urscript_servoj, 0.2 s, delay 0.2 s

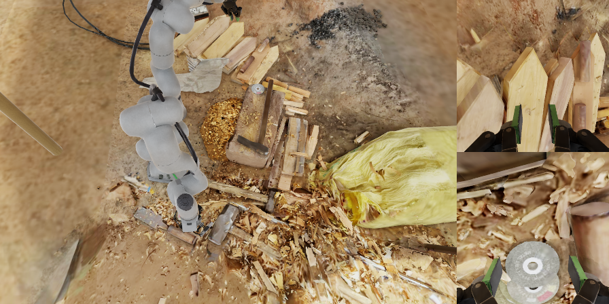R joints -58 1 -14 -168 -4 168 -26, 101 -507 22, -1 -1 -100, -67 -74 1, 88. L joints 20 6 34 -114 -20 131 10, 405 674 282, 29 7 -95, 81 -56 21, 37. Camera 260 -875 1524, 3 45 -89, 100 -7 0
servoj([-1.0171, 0.0135, -0.2497, -2.9255, -0.0701, 2.9338, -0.4458]) # right
rq_move(0) # right
servoj([0.3549, 0.1115, 0.5936, -1.9940, -0.3550, 2.2802, 0.1716]) # left
rq_move(148) # left

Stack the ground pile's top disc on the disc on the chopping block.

servoj([-1.0185, -0.0005, -0.2532, -2.9523, -0.0271, 2.9485, -0.4883]) # right
rq_move(149) # left
